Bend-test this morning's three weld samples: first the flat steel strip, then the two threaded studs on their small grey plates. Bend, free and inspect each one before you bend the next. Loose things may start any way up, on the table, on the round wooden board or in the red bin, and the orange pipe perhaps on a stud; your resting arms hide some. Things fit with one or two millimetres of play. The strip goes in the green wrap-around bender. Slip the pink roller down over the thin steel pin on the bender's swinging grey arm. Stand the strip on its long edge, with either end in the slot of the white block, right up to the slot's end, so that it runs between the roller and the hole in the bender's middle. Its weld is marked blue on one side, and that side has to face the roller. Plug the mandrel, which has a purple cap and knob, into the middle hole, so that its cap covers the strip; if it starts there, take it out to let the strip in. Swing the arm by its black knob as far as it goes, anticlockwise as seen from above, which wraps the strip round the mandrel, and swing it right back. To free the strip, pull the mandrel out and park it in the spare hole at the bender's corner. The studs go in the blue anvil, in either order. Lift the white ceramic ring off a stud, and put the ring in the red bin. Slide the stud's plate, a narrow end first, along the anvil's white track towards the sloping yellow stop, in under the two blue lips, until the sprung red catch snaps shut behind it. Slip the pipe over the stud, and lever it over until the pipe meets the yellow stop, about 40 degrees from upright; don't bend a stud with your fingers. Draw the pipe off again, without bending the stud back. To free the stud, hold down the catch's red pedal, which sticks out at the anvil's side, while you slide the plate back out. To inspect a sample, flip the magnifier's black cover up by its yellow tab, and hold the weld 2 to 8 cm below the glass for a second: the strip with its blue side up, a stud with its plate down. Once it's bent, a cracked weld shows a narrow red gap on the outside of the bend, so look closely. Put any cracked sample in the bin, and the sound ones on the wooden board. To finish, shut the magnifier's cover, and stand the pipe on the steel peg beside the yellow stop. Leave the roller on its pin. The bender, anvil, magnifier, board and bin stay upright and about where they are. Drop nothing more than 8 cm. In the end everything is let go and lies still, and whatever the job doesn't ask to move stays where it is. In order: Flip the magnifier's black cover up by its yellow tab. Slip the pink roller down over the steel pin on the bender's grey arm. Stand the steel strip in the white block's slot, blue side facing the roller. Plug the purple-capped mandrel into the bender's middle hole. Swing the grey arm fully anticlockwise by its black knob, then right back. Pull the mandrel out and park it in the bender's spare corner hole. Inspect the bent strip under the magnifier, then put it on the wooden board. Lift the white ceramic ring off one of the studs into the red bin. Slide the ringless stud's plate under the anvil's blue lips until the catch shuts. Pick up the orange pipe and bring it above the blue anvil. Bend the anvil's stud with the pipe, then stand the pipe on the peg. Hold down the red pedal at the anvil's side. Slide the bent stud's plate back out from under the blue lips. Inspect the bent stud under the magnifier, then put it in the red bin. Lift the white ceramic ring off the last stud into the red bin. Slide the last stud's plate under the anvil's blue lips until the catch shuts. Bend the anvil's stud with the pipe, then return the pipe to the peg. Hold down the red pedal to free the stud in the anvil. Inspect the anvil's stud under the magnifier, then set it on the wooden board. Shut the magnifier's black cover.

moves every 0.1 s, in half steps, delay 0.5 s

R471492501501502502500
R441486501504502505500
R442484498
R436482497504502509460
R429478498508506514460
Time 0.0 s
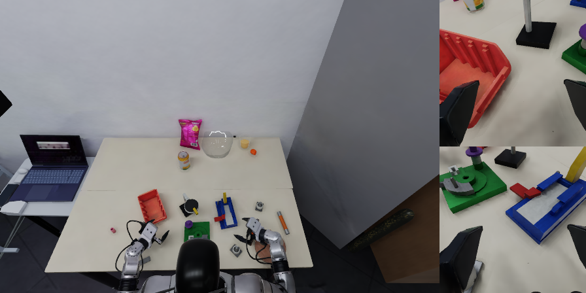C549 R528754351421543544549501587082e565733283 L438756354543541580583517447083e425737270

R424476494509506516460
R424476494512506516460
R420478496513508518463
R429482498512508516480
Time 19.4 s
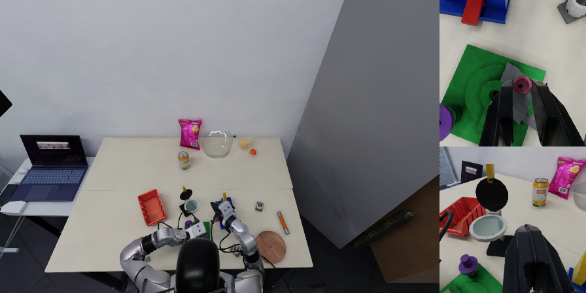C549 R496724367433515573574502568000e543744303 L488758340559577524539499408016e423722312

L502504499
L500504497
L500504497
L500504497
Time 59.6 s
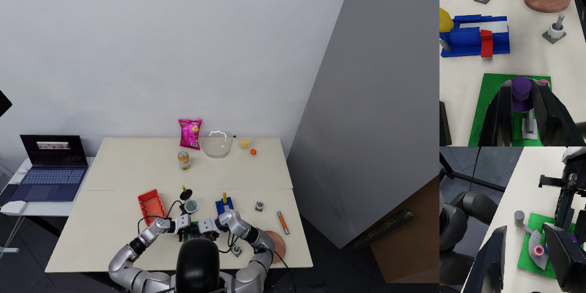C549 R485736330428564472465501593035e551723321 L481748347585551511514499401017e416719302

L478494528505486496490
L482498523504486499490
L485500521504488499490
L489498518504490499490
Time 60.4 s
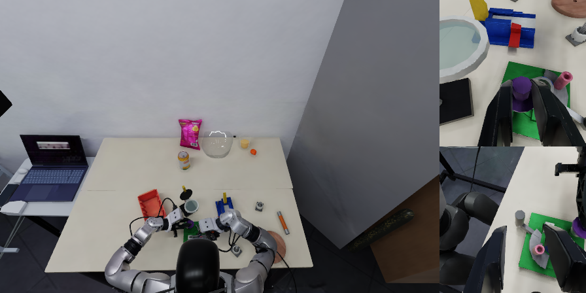C549 R485736330428564472465502594035e553721321 L473748354583549527532497405017e415718300

L494494512
L496494508
L496492505
L496492505
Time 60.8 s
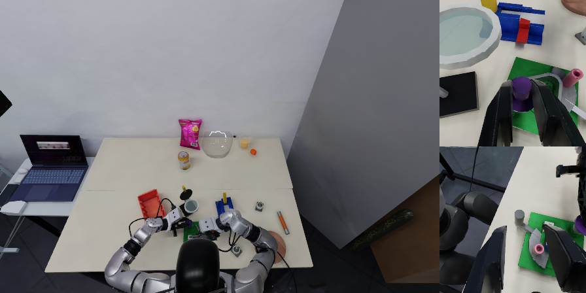C549 R485736330429564473465501594035e553720321 L471749356580550532538498407017e415719299

L496490505
L499490506
L500494503
L498496501
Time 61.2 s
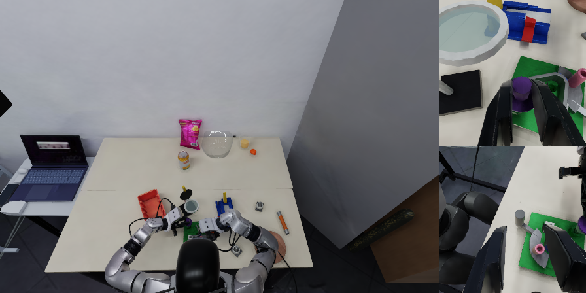C549 R485736330428564472465502594035e553720321 L471750357580550533539499408017e415719299

hold
hold
hold
hold
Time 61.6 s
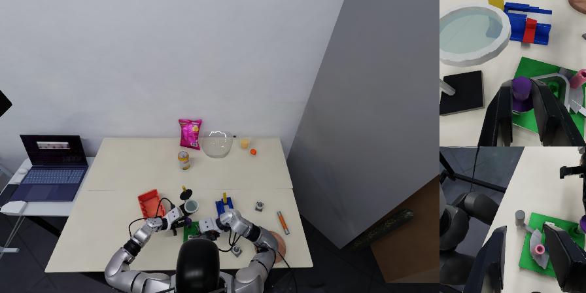C549 R485736330428564472465502594035e553720321 L470749357580550534540499408017e415719299

L497506500499500498490
L494510499498500497490
L494510499
L500510497
L503512498
L503516498
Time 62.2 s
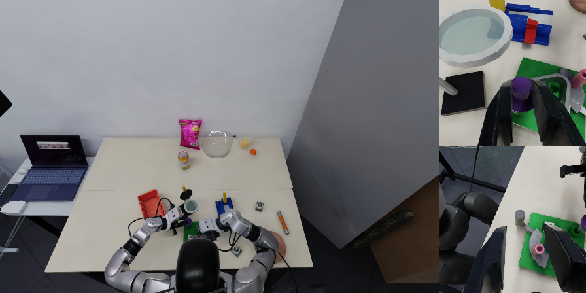C549 R485736330428564472465502594035e554720321 L470749357580550535540500408017e415719299

L503520500
L503522500
L502522499
L502516499
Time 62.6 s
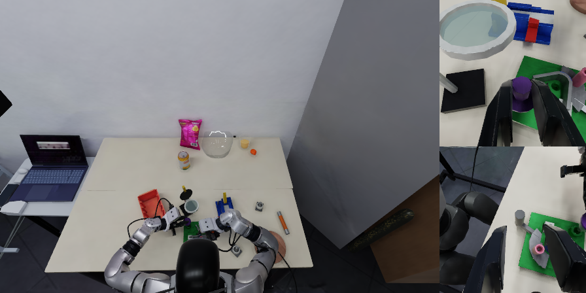C549 R485736330428564472465502594035e554720321 L469750358580549535540499409017e415720299

L502516499
L502518499
L502516499
L502512499
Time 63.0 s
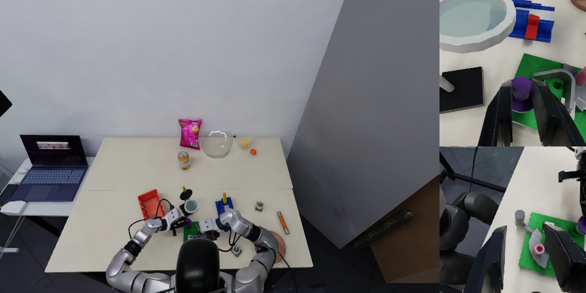C549 R485736330428564472465502594035e554720321 L470753358580549534540498408017e415721299

L502508499
L503506500
L503504500
L502504499
